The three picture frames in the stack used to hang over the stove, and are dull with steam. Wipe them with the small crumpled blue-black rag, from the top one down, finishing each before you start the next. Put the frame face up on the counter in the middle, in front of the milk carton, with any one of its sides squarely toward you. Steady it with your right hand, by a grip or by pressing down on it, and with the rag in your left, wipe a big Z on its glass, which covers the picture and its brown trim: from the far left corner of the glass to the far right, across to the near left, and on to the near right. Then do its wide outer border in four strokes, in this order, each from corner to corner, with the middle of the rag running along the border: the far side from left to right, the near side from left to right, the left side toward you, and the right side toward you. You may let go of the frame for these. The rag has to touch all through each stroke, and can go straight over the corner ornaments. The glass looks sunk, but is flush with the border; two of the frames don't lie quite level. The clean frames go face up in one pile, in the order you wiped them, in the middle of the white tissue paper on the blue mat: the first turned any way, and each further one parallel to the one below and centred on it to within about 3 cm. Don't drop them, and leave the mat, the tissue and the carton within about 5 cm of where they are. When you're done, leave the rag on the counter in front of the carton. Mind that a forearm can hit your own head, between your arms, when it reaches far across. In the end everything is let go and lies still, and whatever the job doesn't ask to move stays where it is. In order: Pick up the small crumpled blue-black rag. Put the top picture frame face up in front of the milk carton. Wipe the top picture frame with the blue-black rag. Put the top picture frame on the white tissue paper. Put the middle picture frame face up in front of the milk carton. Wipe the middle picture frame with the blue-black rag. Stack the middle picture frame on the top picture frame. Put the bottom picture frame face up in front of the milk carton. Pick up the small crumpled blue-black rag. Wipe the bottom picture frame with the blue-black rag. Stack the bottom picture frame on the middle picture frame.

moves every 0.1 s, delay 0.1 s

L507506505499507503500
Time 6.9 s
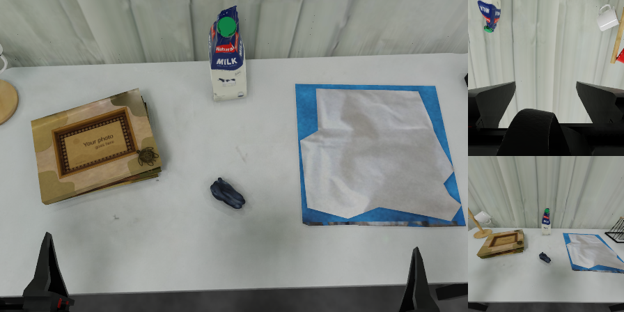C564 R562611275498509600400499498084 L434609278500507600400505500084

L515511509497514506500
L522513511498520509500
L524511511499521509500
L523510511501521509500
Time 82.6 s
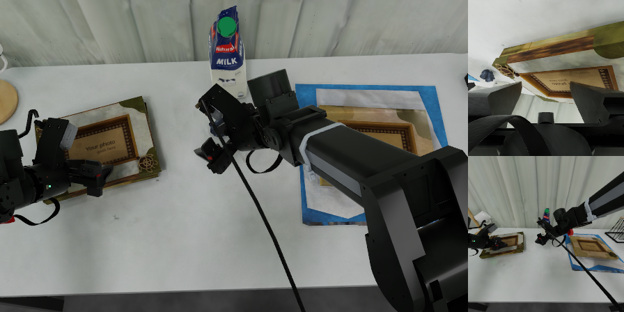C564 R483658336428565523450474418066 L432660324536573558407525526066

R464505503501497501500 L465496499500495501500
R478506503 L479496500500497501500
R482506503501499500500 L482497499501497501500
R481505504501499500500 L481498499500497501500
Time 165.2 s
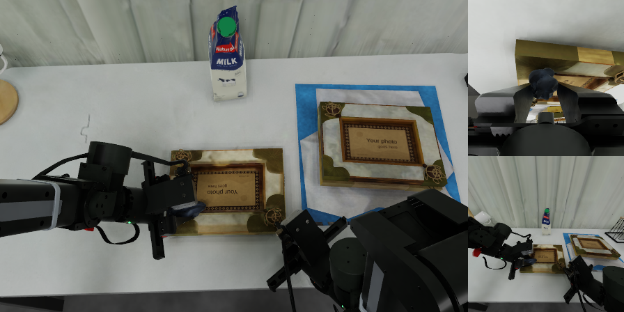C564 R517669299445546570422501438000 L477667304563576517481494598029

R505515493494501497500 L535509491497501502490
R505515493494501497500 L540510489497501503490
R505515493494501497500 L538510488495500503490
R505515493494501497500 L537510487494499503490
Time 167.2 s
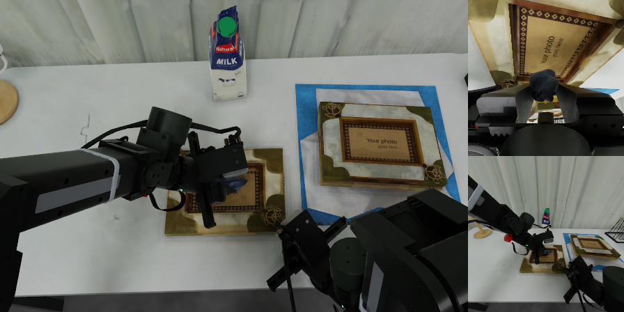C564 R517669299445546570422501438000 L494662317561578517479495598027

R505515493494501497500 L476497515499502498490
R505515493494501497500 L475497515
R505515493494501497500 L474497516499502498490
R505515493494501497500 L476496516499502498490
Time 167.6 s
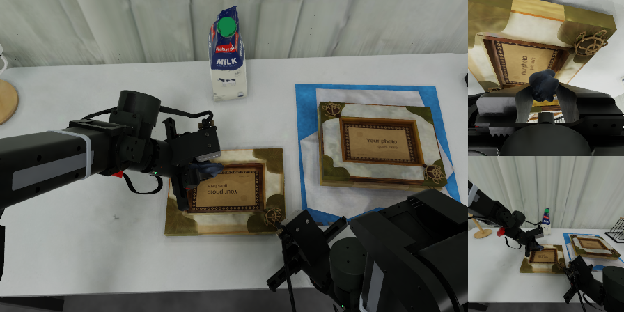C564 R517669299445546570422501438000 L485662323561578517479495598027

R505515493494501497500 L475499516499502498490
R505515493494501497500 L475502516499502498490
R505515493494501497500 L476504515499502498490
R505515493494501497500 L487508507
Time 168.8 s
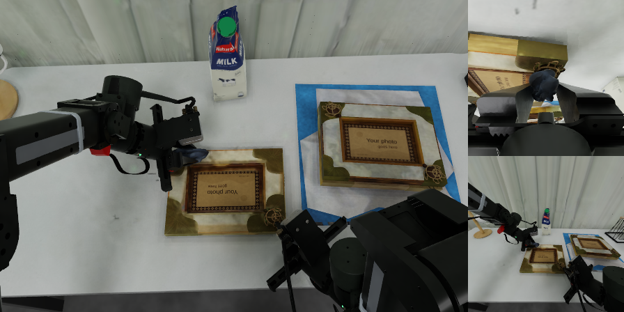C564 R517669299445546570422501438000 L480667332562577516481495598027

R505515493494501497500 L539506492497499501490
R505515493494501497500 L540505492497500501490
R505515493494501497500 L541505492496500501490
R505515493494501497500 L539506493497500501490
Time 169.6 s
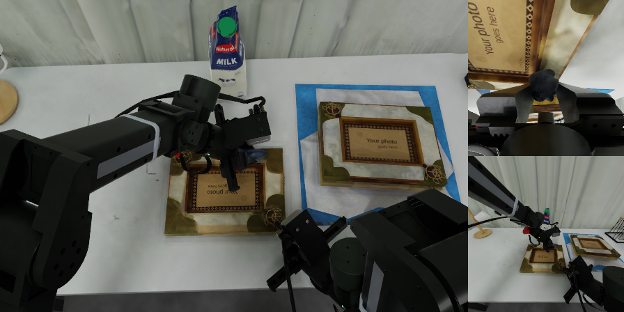C564 R517669299445546570422501438000 L511667332562577515482495598027

R505515493494501497500 L519506494
R505515493494501497500 L519505495
R505515493494501497500 L521505494
R502501497497501499500 L512492496499500500490
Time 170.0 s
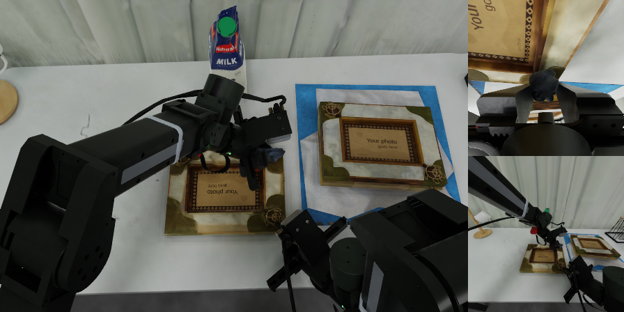C564 R517669299445546570422501438000 L517667332561578515481496598027

R500487500499500500500 L502478501501500499490
R500489500 L498480503
R500495502 L499487503
R501503499 L500496500
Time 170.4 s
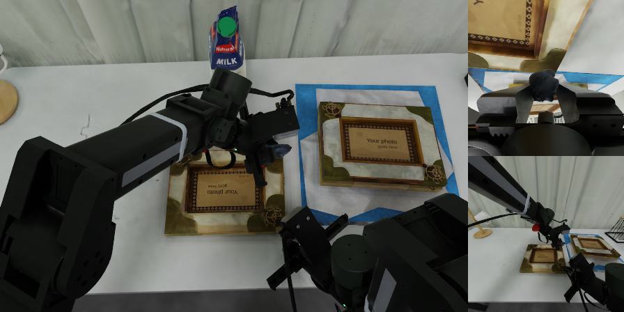C564 R517666299446547569421501438000 L518662332561577516481495598027

L500498499
L501497500
L501497500
L501497500
L501497500
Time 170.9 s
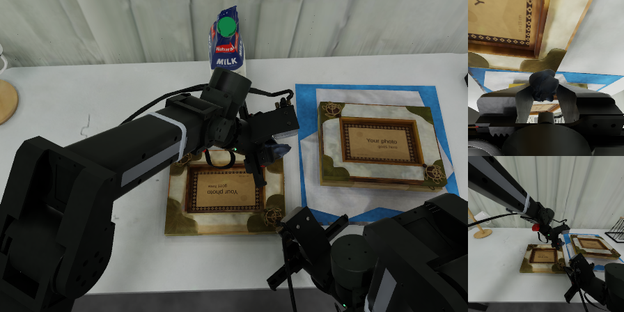C564 R517666299446548569421501438000 L518662332561577516481495598027

L501497500
L501498500
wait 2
L486500499
L471502498
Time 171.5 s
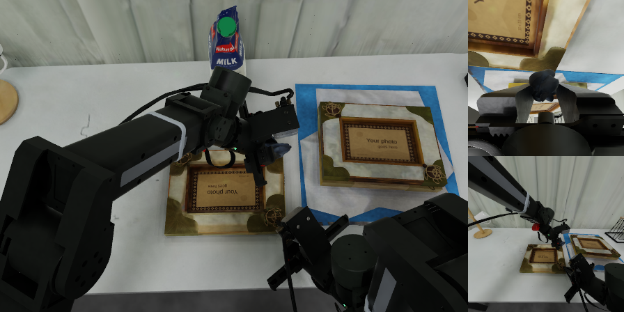C564 R517667299446548569421501438000 L517662331561577515481496598027

L463502500
L461502501
L463501498
L467500496
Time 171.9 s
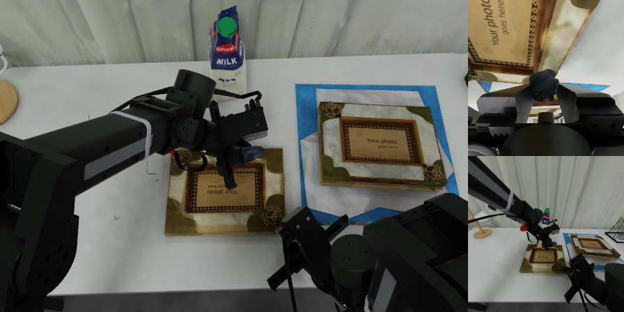C564 R517667299446548569421501438000 L502662331561577516480496598027

L465500497
L464500497
L465501497
R500502500 L467504496
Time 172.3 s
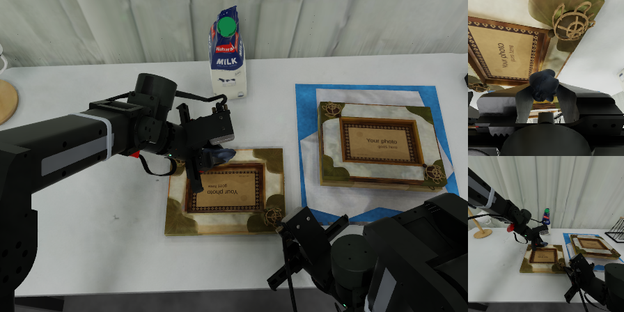C564 R517667299446548569421501438000 L488662330562577517479495598027

R500504500 L471506495
R500504501 L475506495
R500503501 L480504496
L486503496
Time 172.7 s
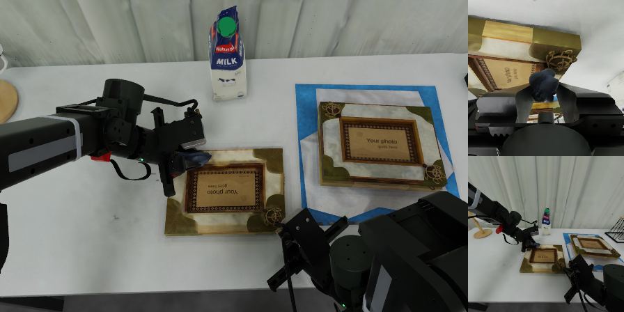C564 R517669298446549569421500438000 L478664329562577517480495598027

R500504500 L492506496
R501506499500500500500 L497509496
R502508498498501499500 L500511497499501500490
R503510497497501498500 L500511497
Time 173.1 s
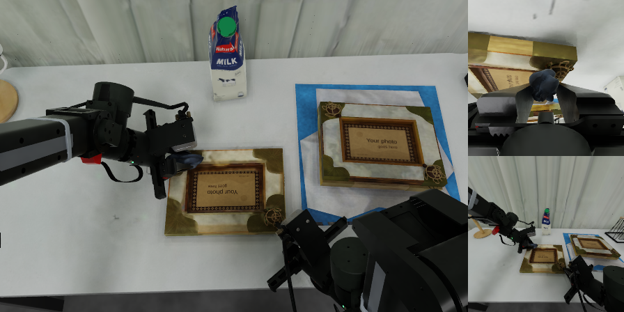C564 R517669299445547569422500438000 L476666328562577516480495598027

R503512495496501498500 L498510497498500501490
R504513494495501497500 L497509497498499502490
R505514493494501497500 L495510496498499503490
R505515493493501497500 L495511496498499504490
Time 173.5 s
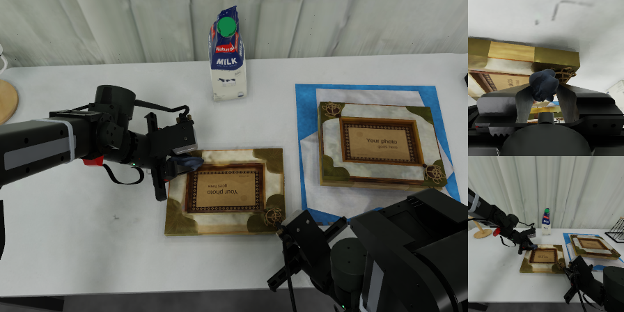C564 R517669299445546570422501438000 L476667328562577516480496598027

R505515493493501497500 L495511496498499504490
R505515493493502496500 L495510496498499504490
R505515493493502496500 L495510496498499503490
R505515493494502496500 L495510496498499504490
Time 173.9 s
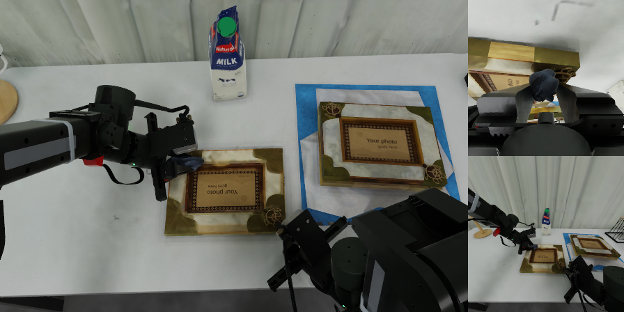C564 R517669299445546569422500438000 L476667328562577516480496598027

R505515493494502497500 L495509496498499503490
R505515493494502497500 L496509497498499503490
R505515493494501497500 L496509497498499503490
R505515493494501496500 L496509497498499503490
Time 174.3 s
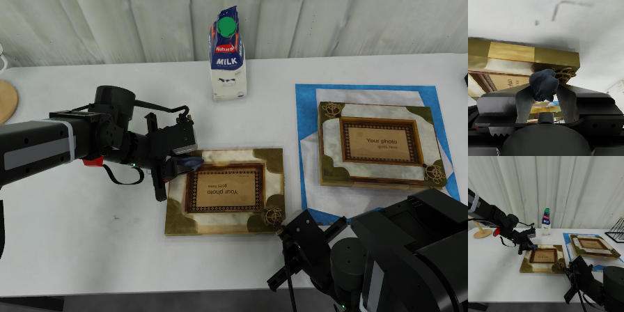C564 R517669299445546570422501438000 L476667328562577516480496598027

R505515493493501496500 L496508497498499503490
R505515493493502497500 L498505499499500502490
R505515493493502497500 L499501501500500500490
R505515493494502497500 L499502501500500500520
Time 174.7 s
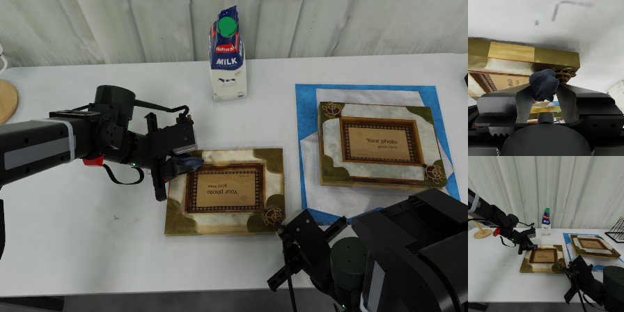C564 R517669299445546569422500438000 L476667328562577516480496598027

R505515493494502496500 L499503500500500501520
R505515493494502496500 L499503500500500501517
R505515493494501496500
R505515493493501497500
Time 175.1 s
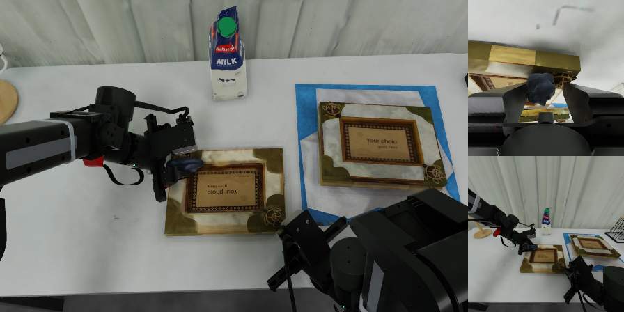C564 R517669299445546570422501438000 L475668328561578515480496598045

R505515493493501497500
R505515493493502497500
R505515493494502496500 L498494500501500499505
R505515493494502496500 L496489499501501498505
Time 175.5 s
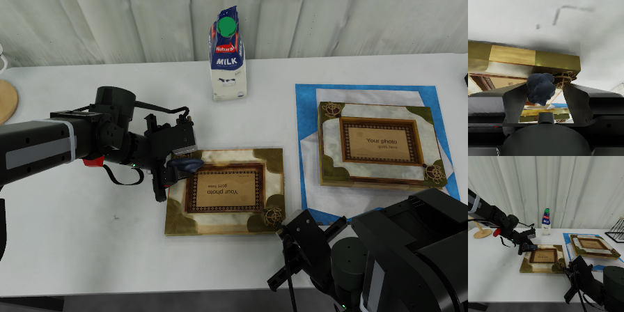C564 R517669299445546569422501438000 L475668327561577515480496598047

R505515493494502496500 L496490499
R505515493493502497500 L499492500
R505515493493501497500 L502495499
R505515493493501497500 L503495498
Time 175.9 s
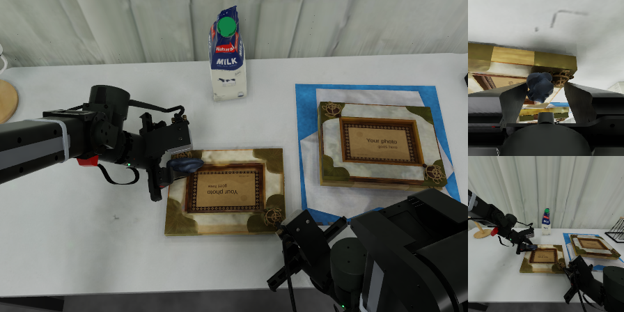C564 R517669299445546570422501438000 L474667328561578516480495598050

R505515493494501497500 L503495499500501498460
R505515493494502496500 L504495499500501498460
R505515493494502496500 L503495499500500498464
R505515493493502496500 L502496500500500498471
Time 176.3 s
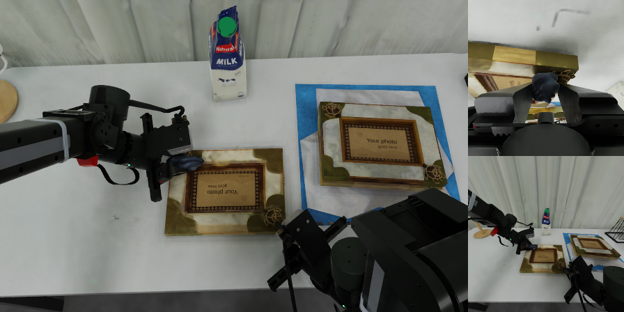C564 R517669299445546570422501438000 L474666327562577515481496598030

R505515493493502497500 L501498500500500499471
R505515493494502497500 L501499500500500500471
R505515493494501497500 L499502500
R505514493494501497500 L498505499499499502490
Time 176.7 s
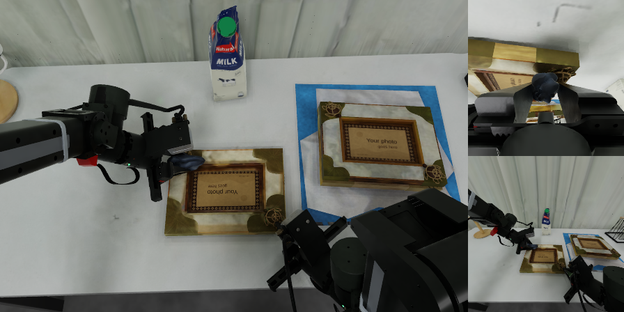C564 R517669299445546570422501438000 L474665327563576515481496598030

R505515493493501497500 L498505499
R505515493493502497500 L496507499
R505515493493502496500 L495510498498499503490
R505515493494502496500 L494511497498499504490
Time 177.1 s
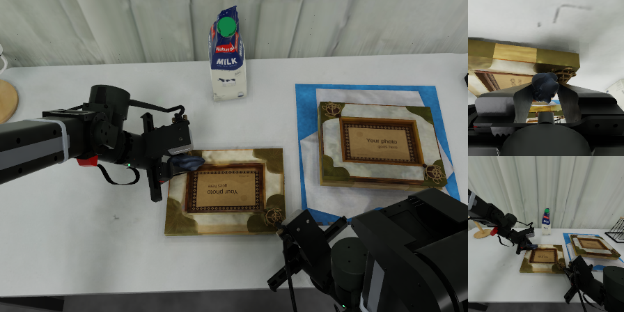C564 R517669299445546569422500438000 L474666327562577515481496598030

R505515493494502496500 L494509498498499504490
R505515493494502497500 L495507498499499503490
R505515493494501497500 L495507499499499503490
R505515493494501497500 L495507499499499503490
